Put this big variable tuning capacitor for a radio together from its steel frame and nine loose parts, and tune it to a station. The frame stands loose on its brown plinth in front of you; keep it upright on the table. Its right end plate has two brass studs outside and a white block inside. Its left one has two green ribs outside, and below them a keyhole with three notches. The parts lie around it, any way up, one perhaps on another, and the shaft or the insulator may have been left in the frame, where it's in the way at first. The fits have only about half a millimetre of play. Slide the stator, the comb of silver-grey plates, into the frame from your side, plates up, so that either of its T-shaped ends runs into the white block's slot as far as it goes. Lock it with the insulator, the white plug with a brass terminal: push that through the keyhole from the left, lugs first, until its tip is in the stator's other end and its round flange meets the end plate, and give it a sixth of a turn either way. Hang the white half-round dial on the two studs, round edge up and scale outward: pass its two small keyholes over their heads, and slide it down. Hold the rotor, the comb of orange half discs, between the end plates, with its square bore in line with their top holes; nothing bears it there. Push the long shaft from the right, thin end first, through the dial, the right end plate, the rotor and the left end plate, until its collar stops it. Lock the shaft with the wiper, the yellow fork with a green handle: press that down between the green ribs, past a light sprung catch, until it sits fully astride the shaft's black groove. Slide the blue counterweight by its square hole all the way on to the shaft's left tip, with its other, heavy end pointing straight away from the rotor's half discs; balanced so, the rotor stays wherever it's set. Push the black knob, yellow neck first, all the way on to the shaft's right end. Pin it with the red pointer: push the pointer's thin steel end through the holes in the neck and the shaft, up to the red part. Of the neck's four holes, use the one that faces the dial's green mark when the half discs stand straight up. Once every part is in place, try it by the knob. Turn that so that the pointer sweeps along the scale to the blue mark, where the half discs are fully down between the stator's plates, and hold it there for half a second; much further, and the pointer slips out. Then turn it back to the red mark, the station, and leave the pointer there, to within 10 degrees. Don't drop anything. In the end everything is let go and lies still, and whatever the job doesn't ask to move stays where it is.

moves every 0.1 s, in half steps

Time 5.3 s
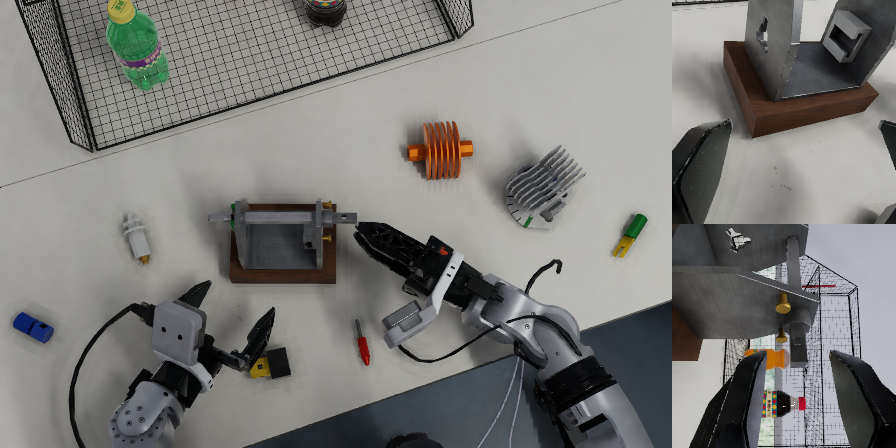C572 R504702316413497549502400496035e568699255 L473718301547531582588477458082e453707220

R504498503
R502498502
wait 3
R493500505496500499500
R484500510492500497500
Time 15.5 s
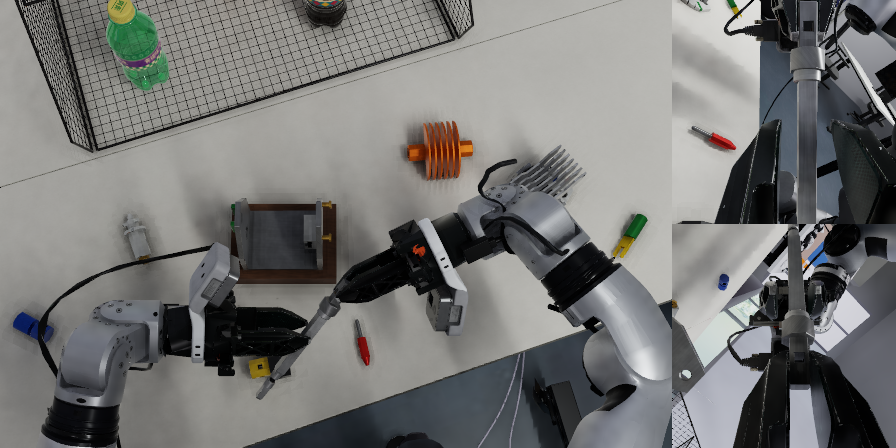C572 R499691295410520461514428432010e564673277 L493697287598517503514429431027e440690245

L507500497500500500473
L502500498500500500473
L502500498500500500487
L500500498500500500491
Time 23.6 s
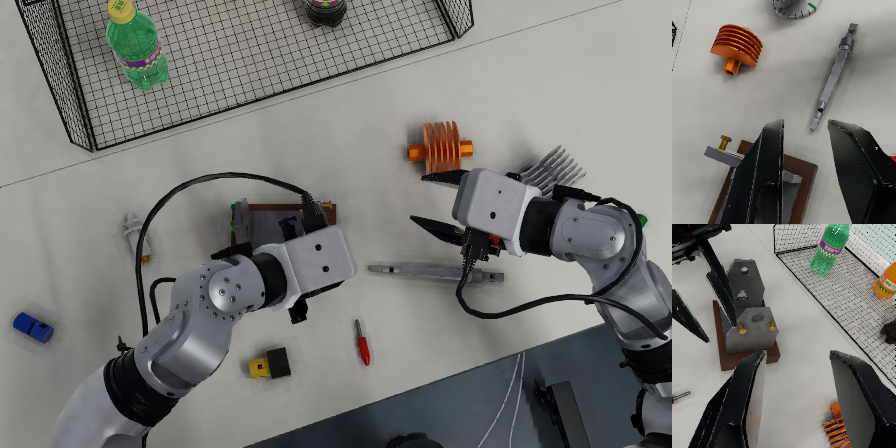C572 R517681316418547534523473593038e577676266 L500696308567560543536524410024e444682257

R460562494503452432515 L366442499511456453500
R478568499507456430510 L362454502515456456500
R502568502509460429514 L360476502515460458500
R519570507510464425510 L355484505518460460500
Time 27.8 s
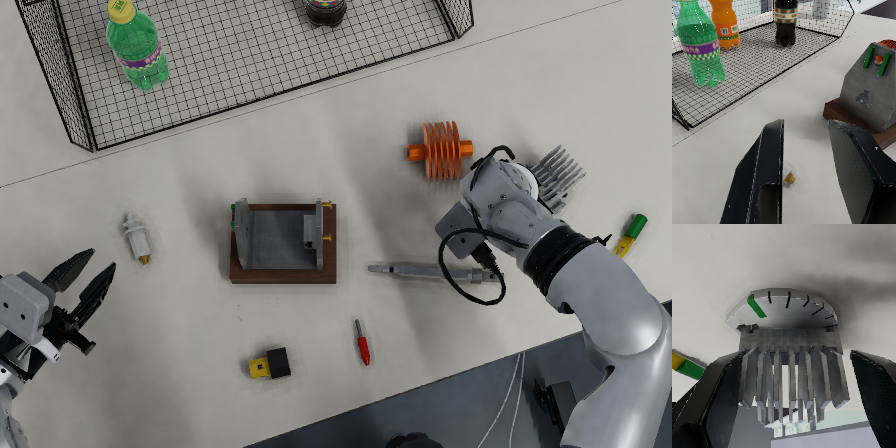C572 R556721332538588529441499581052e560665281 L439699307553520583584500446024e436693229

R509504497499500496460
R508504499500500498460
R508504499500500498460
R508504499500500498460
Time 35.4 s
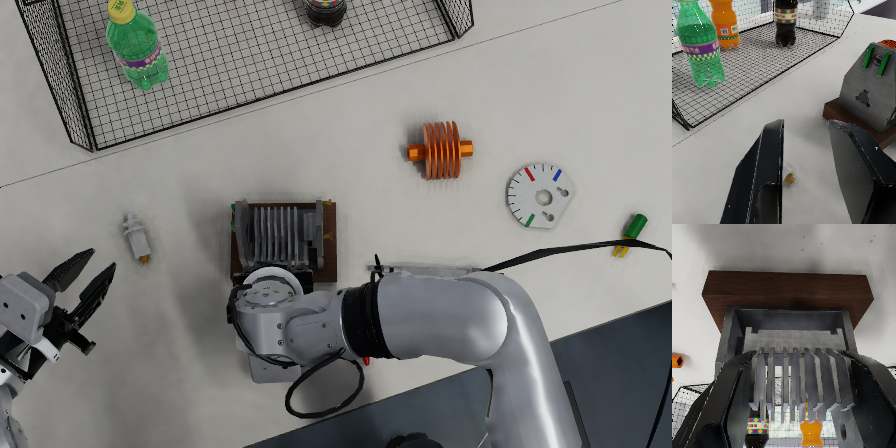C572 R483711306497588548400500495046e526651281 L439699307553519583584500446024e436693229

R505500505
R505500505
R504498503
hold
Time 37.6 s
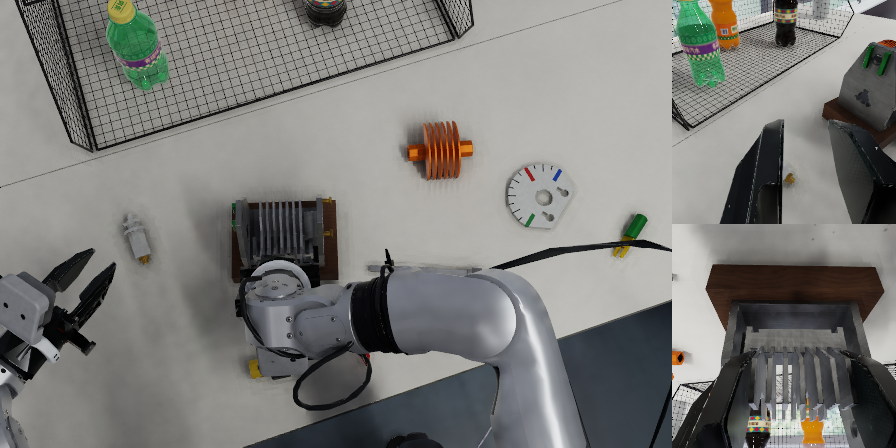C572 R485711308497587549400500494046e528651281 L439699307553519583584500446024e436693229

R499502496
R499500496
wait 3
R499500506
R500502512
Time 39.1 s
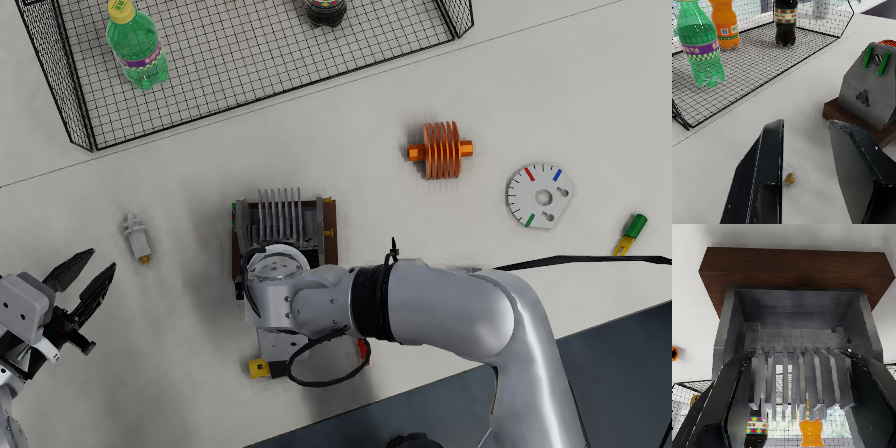C572 R485711312497588548400500493046e528652282 L439699307553519583584500446024e436693229

R501500518
R500500512
R501500508
R501500508
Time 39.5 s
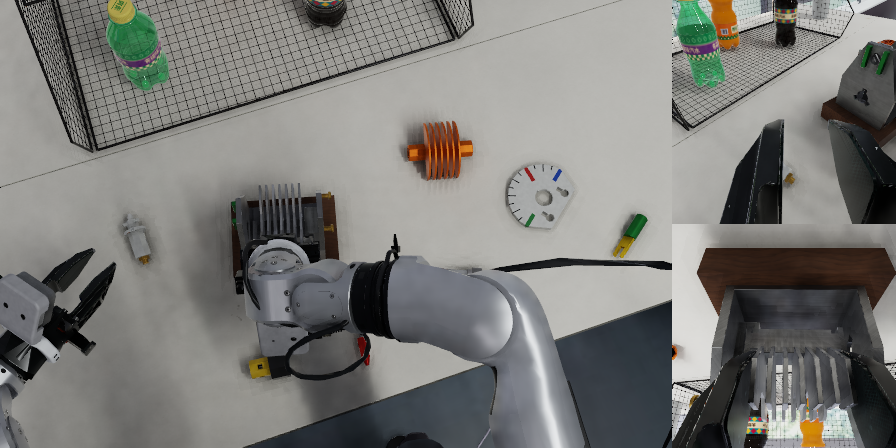C572 R485711313497588548400500493046e528652282 L439699307553519583584500446024e436693229

R501500508
R501500508
R501500506
R501500504
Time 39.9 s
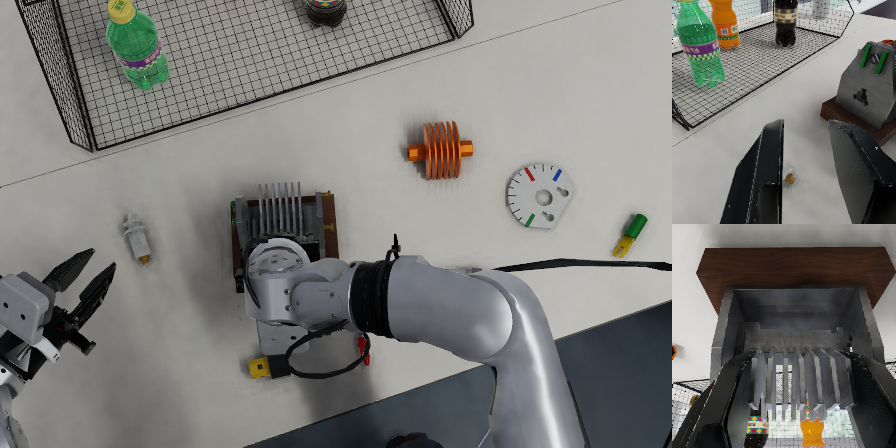C572 R485711313497588548400500493046e528652282 L439699307553519583584500446024e436693229

R501500504
R501500508502498500490
R502498512502496500490
R504498515504494501490
R504498515502494500490
R503498509
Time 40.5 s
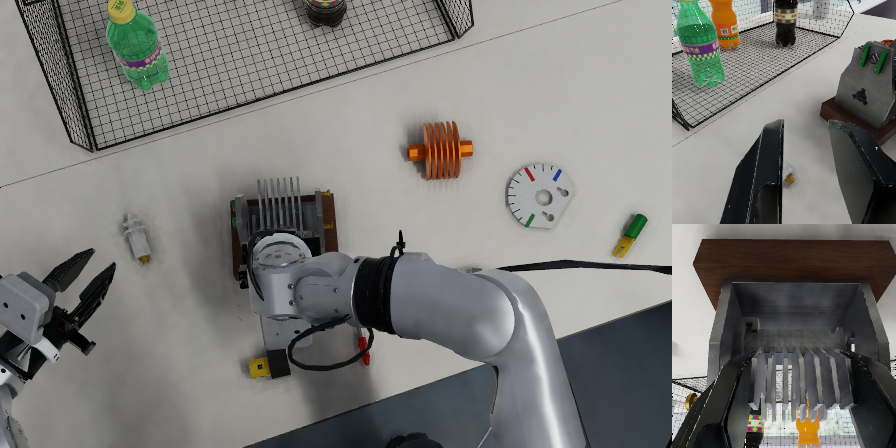C572 R485711315495587548401500490046e528652282 L439699307553519583584500446024e436693229

R503498509
R503498507
R503498505
R503498507
R503498507
R503498505
R501498504
R501498504
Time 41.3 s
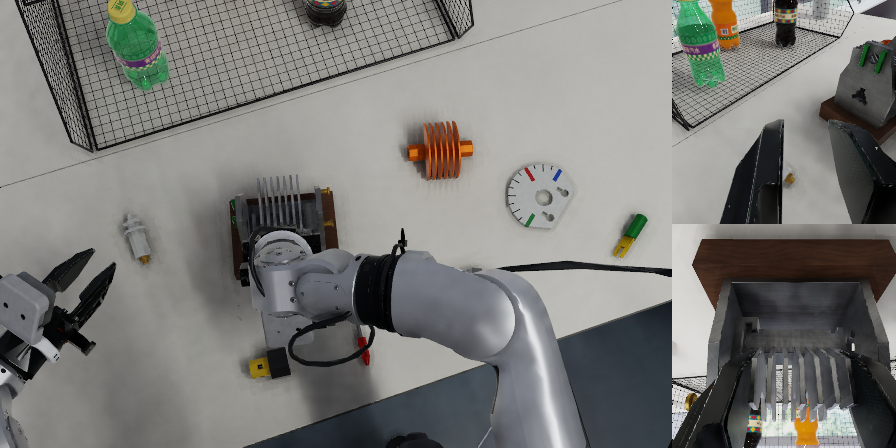C572 R485711315494587548401500489046e528652282 L439699307553519583584500446024e436693229

hold
R500498500
R500500500500500500514
R500500500500500500510
R500500500500500500508
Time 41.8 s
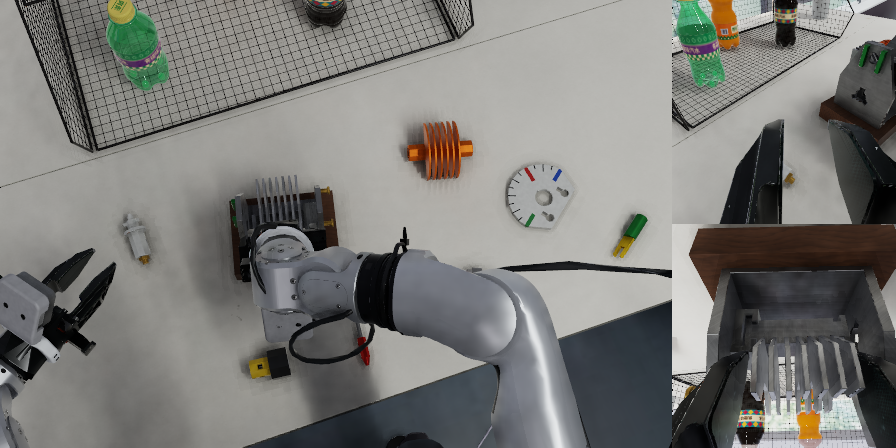C572 R485710317494586550400499490055e529652282 L439699307553519583584500446024e436693229

R500504490
R500504490
R500504490
R499488484 L513486506498498500500
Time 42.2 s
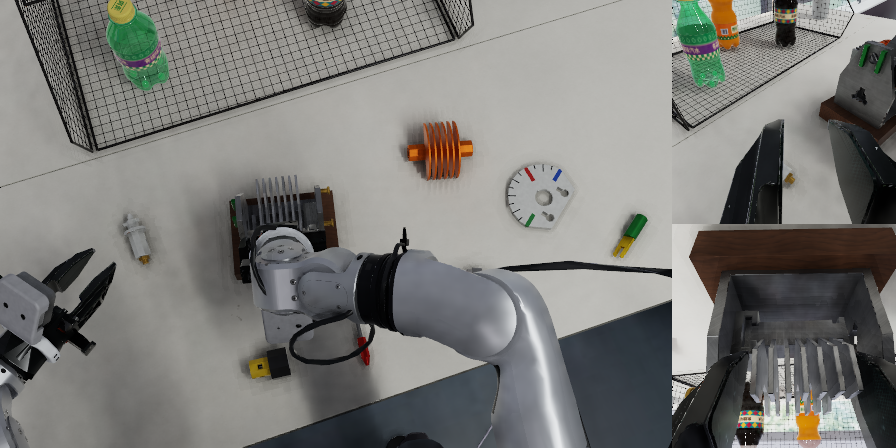C572 R485710316494586550401499490055e529651282 L439698307553520583584500446024e436693229

R499474478 L527470510496496501500
R500460472 L527478510484480501500
R501456468 L519492507471464502500
R510450465495500505500 L512510504461454502500
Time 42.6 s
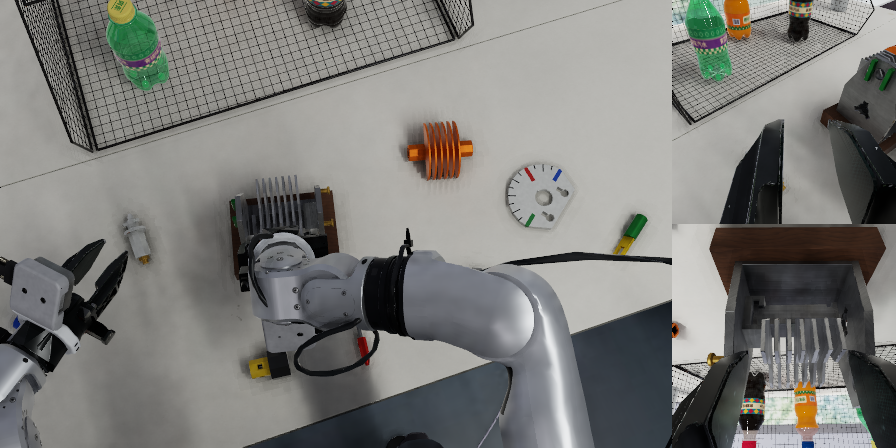C572 R486703313494586550401500489055e532647281 L443696309541529586591496458024e436692229

R521442467493502509500 L508516501459452502500
R564452482489510517509 L504528501457450501508
R598466495486516522509 L504540499455450501508
R628490510488522522512 L501546496459458504509
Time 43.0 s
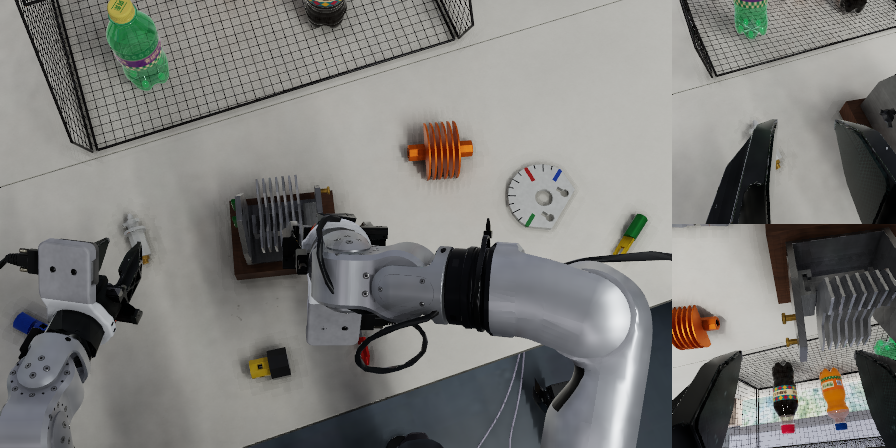C572 R501694313491588547401489501064e547642279 L445698311515549586599490488033e439694236

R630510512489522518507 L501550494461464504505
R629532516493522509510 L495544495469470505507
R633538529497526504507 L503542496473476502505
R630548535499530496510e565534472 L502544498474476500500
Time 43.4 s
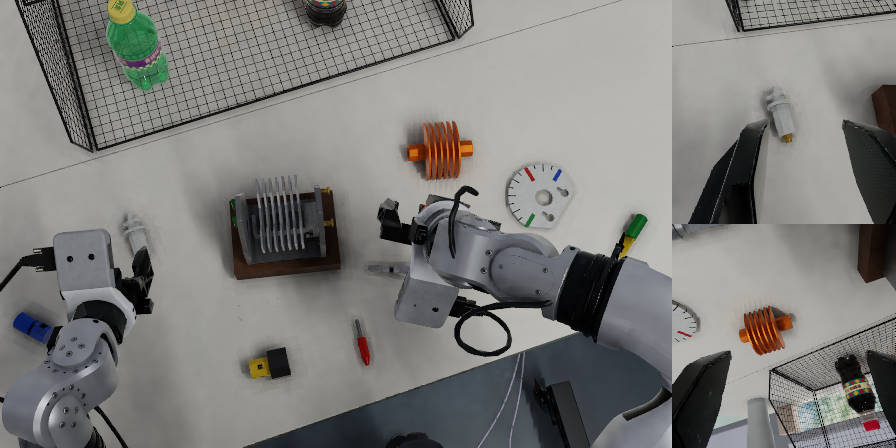C572 R526698318493589545404482520076e566644274 L443705311497563578599493510041e445696245

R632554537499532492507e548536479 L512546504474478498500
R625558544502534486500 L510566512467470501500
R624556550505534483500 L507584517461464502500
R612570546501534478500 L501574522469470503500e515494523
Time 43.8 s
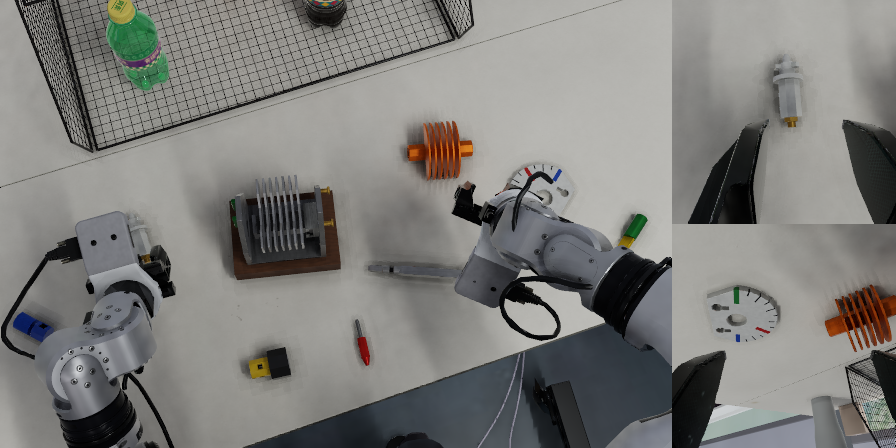C572 R548709324510589545409491540081e571650272 L444715313485576563595495529041e450697250

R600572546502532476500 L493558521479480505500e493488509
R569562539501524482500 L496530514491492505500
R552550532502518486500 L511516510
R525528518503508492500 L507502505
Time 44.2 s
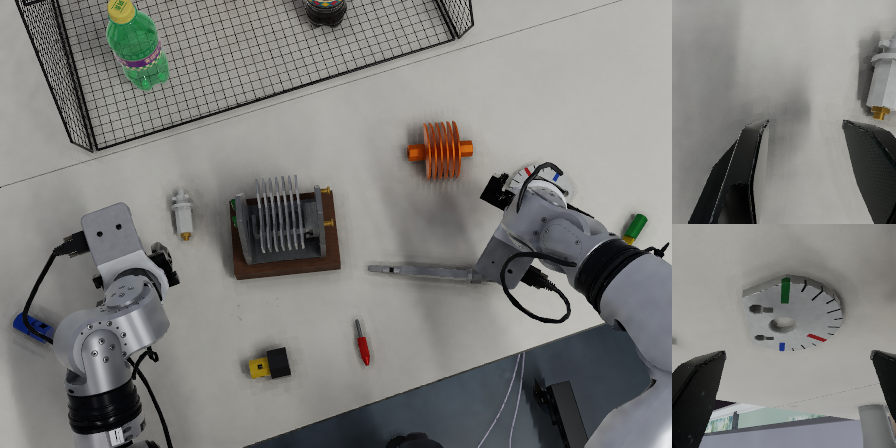C572 R559720330525587542414500552081e568656276 L442721314479580557593499537041e449696251

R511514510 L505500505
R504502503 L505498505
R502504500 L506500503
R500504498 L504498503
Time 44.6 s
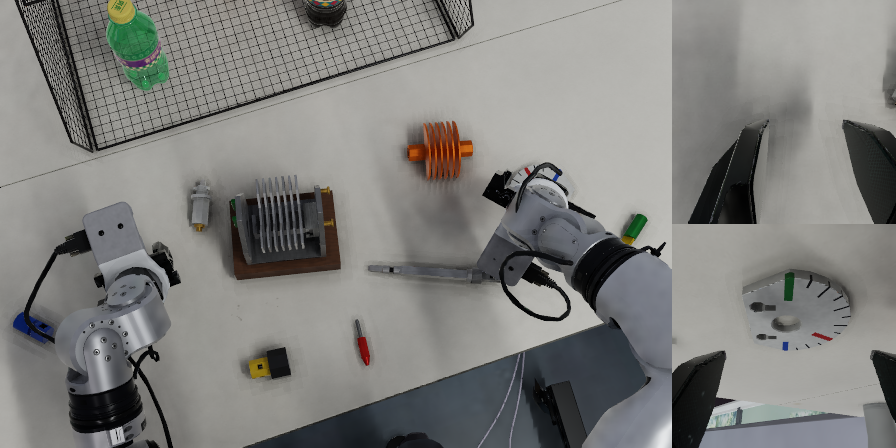C572 R560720331526586543415500553081e567657277 L443721314479580557593499536041e449696251

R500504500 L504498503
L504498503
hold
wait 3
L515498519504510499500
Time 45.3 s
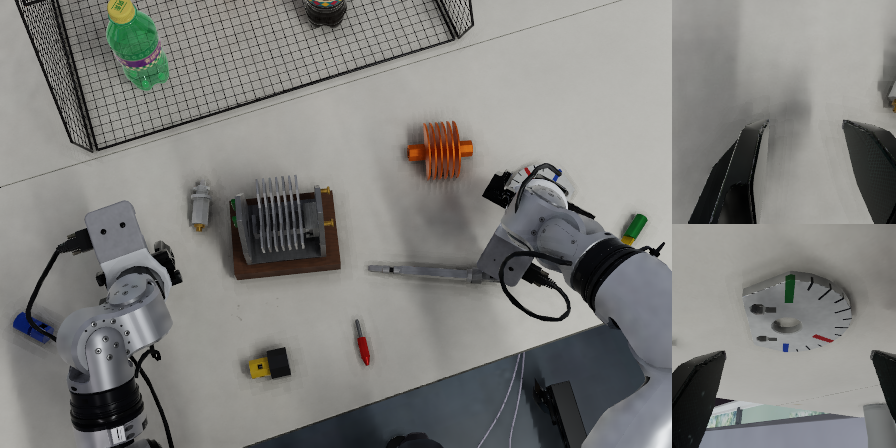C572 R560721331527586543415500552081e567657277 L444721315480579557594499535041e449695252

L531494537508520499500
L543490549512538500500
L546490552512550502500
L542494539507558505505
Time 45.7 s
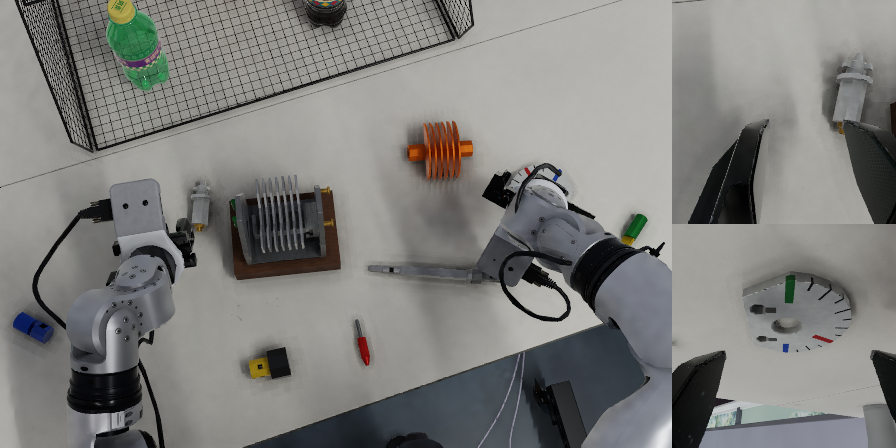C572 R560721331527586543415500552081e567657277 L451718324495575566599497512042e447690254

L542498527501562506505
L531506507493560507500
L525514496487556506500
L515524494487538504500
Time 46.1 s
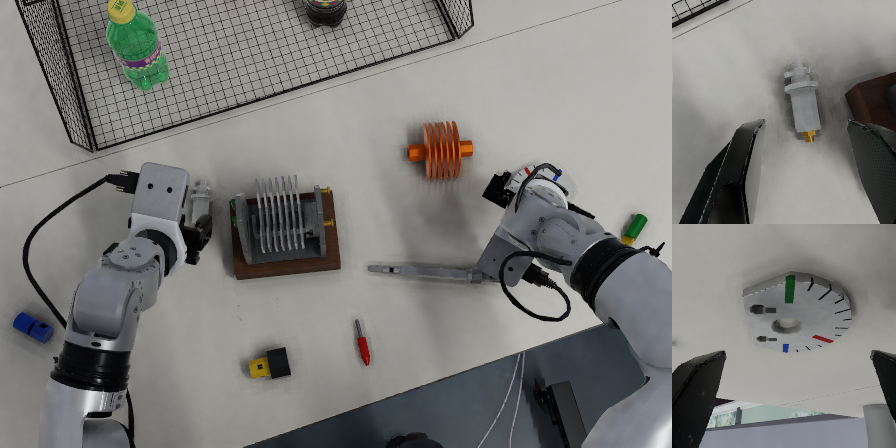C572 R560721331527586543415500552081e567657277 L457718326516577562597500476045e443682256

L506528499491524505500
L500520502496510501500
L497506504
L495498503
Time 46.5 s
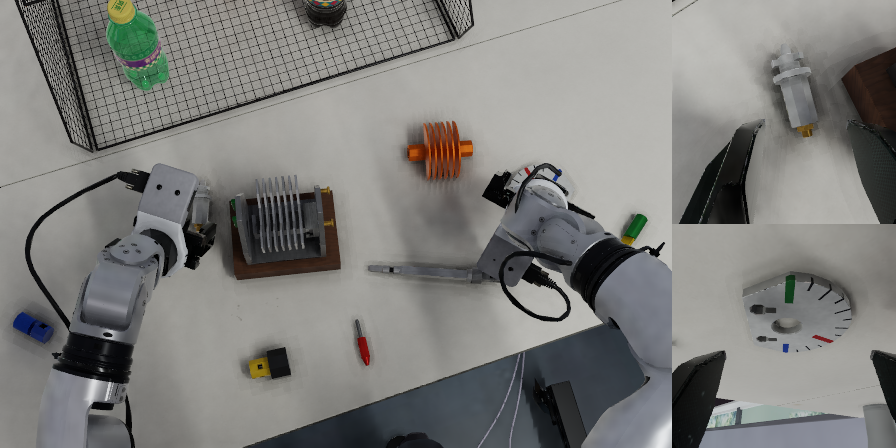C572 R560721331527586543415500552081e567657277 L458722325519579558595500468045e443681257

L497494504
L495494503
L495494503
L497494504
L495494503
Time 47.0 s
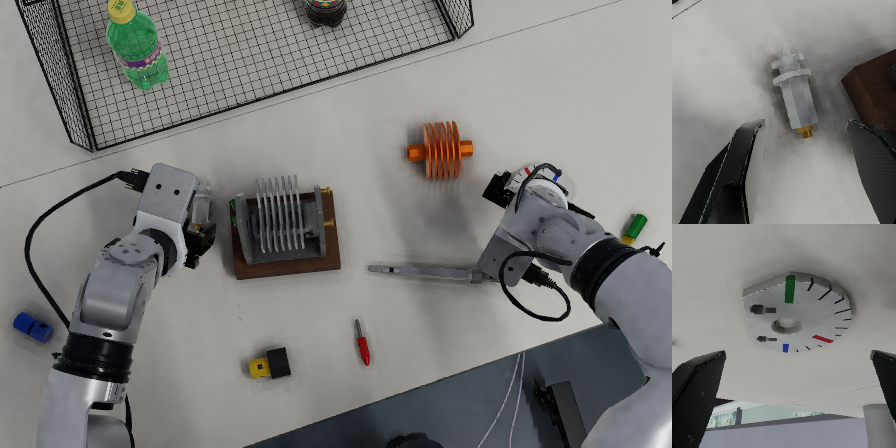C572 R560721331527586543415500552081e567657277 L458721325520579558595500468045e443681257

L497496504
hold
hold
hold
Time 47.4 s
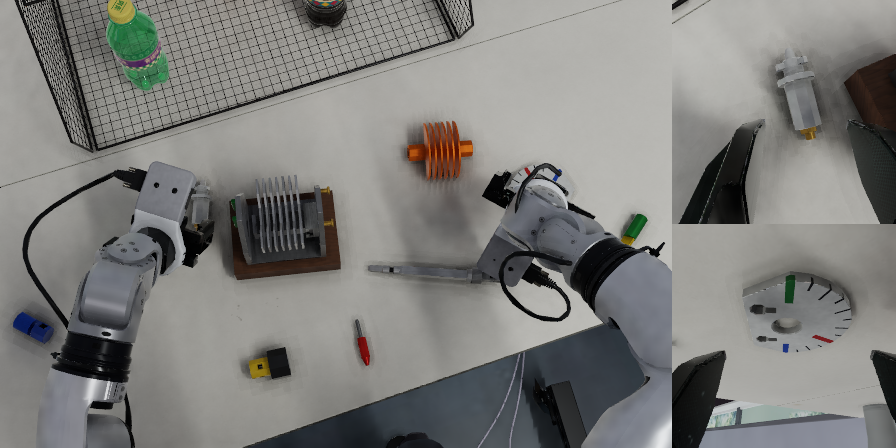C572 R560721331527586543415500552081e567657277 L457721326519579559595500469045e443680258

hold
L503512509
L506520515
L505524517
L502524512497500504500
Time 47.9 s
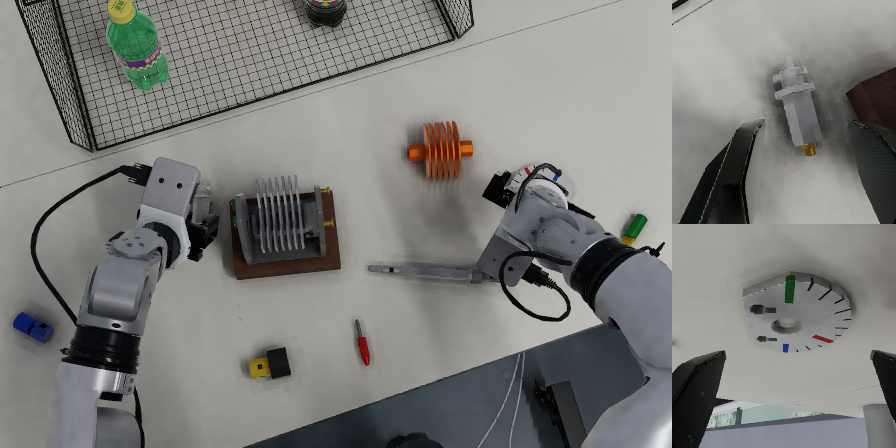C572 R560721331527586543415500552081e567657277 L458723328520578559595499469045e446681259

L501518506
L501516504
L501516504
L505516509
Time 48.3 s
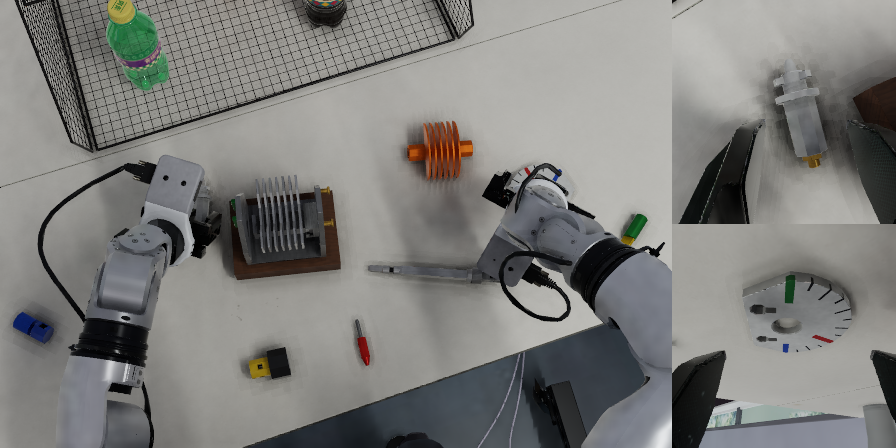C572 R560721331527586543415500552081e567657277 L459726330519579559595500469045e448681261

L505518509
L503516507
L500510502498502502460
L500506500500502502460
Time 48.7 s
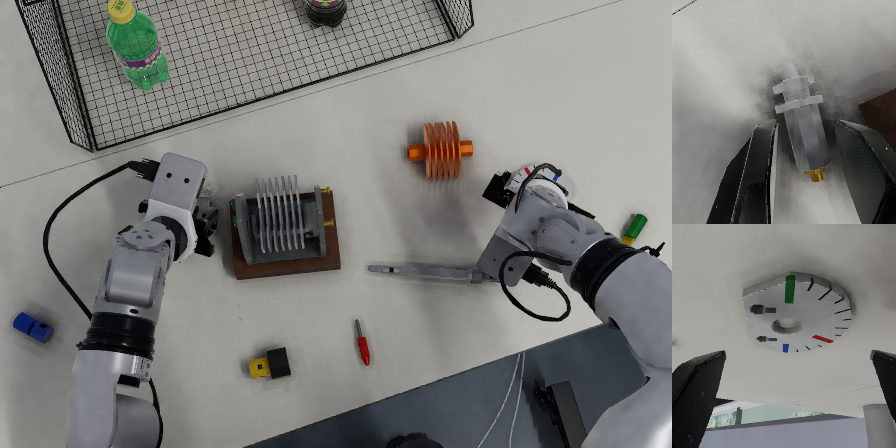C572 R560721331527586543415500552081e567657277 L459727331519579559595500469025e449681262

L500504498500502502469
L502504498500502502483
L502504498498502502483
L500504498498500502483
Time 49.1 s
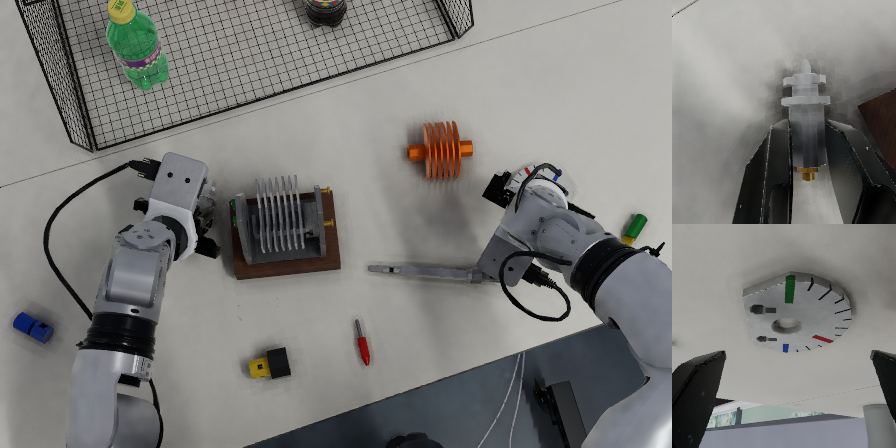C572 R560721331527586543415500552081e567657277 L459727331519579559595500469018e449681262

L500504498
hold
L500504498
L501504496
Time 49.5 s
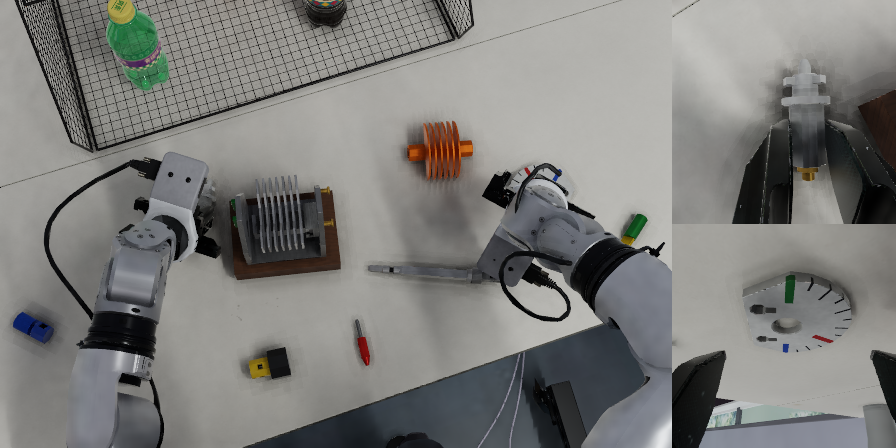C572 R560721331527586543415500552081e567657277 L459727331519579559595500469018e449681262

L501502496
hold
hold
hold
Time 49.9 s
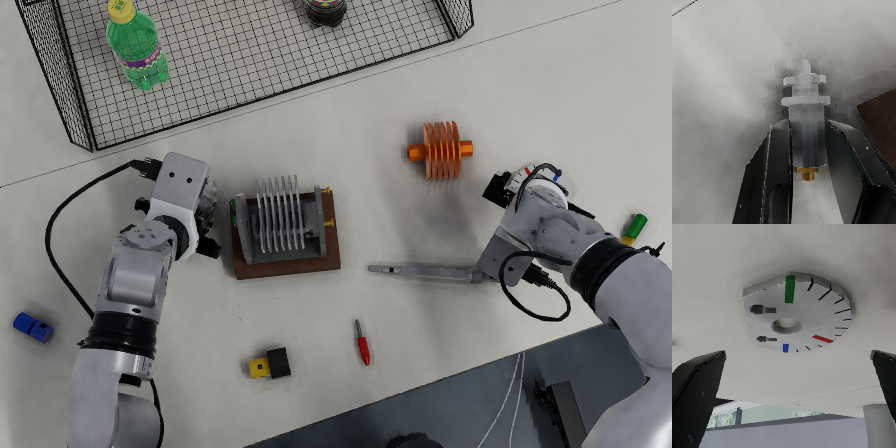C572 R560721331527586543415500552081e567657277 L459727331519579558595501469018e449681262

hold
L498490500
L498476500
L478470511511500510490
L459462528525502520490
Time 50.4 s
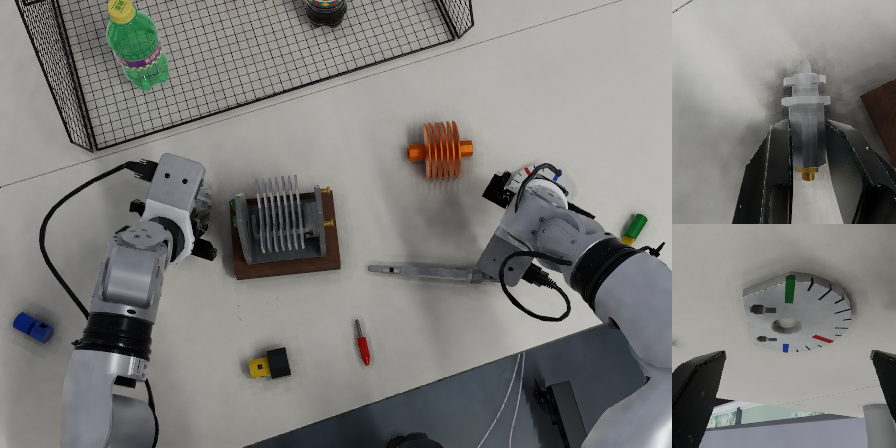C572 R560721331527586543415500552081e567657277 L457726330516579558595503469018e448680261

L437456543544508539490
L418454546554512553490
L431444540561522560490
L444432536565528565490
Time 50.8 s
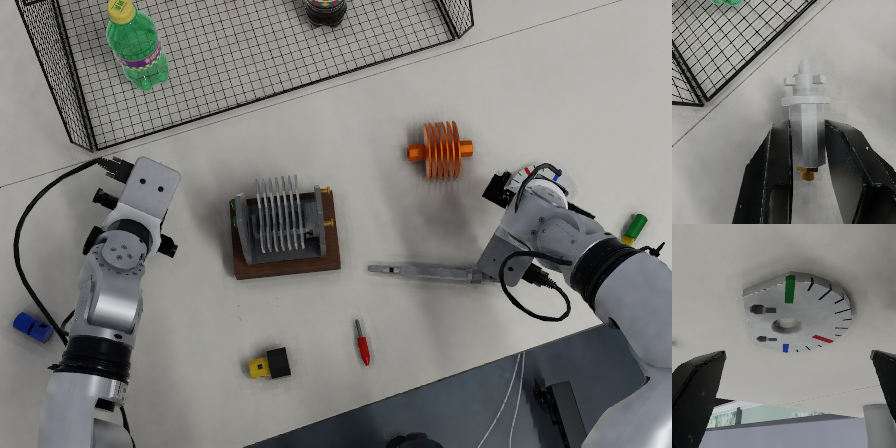C572 R560721331527586543415500552081e567657277 L443721335500563578586539469018e443682256

L473430520562538567490
L496432510559544564490
L522442491553552563490
L546450481547558562490
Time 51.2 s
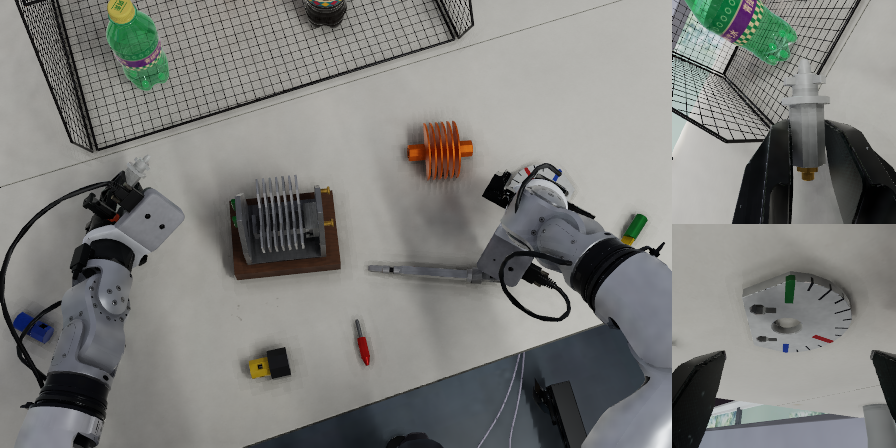C572 R560721331527586543415500552081e567657277 L441713335502537593556577468018e437683248

L571470461539564559490
L585486449534568556490
L588504441525566548490
L586514441516560541490
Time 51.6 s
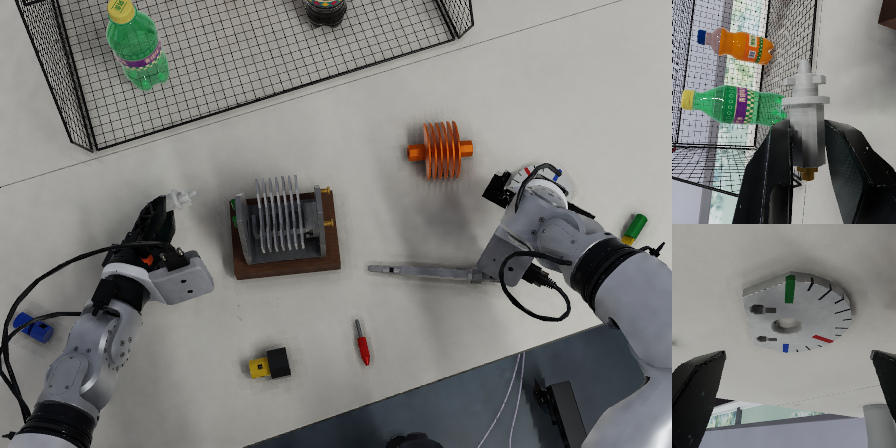C572 R560721331527586543415500552081e567657277 L453713326528526592516594469018e434682243

L569516450510546528490
L550512463507532519490
L541506482505518509490
L537500494503510505490
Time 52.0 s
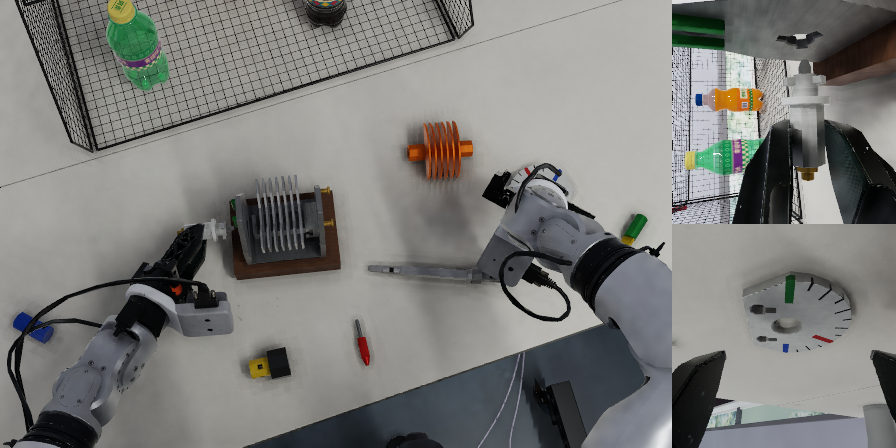C572 R560721331527586543415500552081e567657277 L462716320541528587500595470018e433681241

L522494501
L510494502
L502492502
L502492502
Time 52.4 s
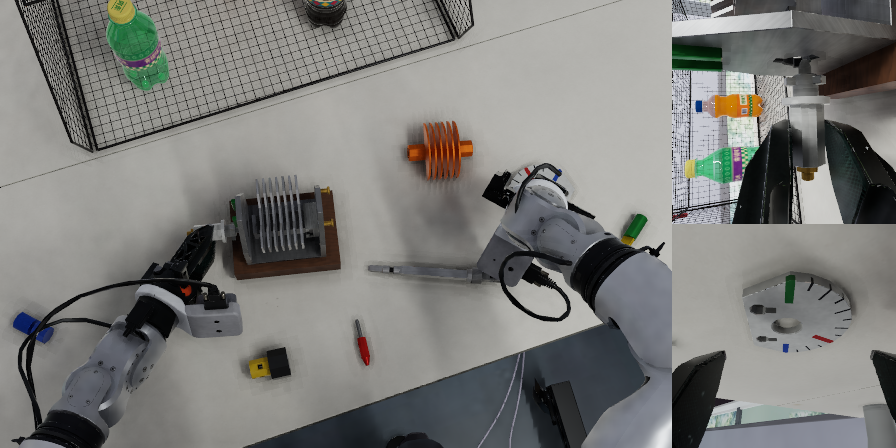C572 R560721331527586543415500552081e567657277 L464716320542528586499595470018e433681242

L502492502
L499492504
L499494504
L499494504
L500494502
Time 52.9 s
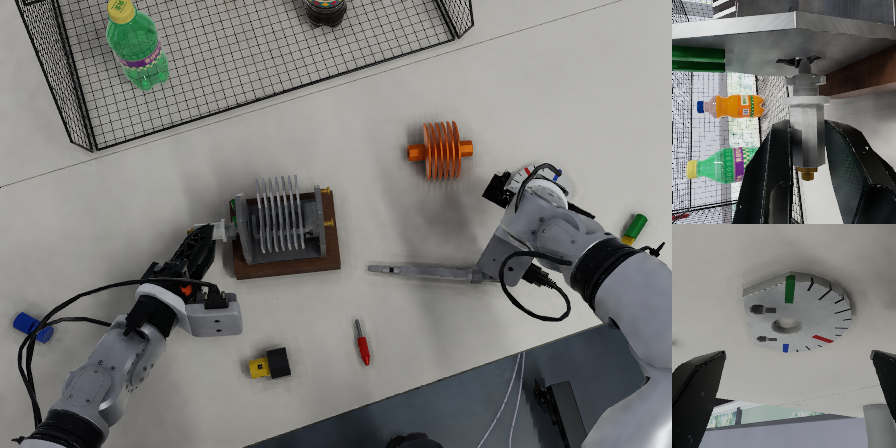C572 R560721331527586543415500552081e567657277 L464716320542527586499596470018e433681242

L500496502
hold
hold
hold
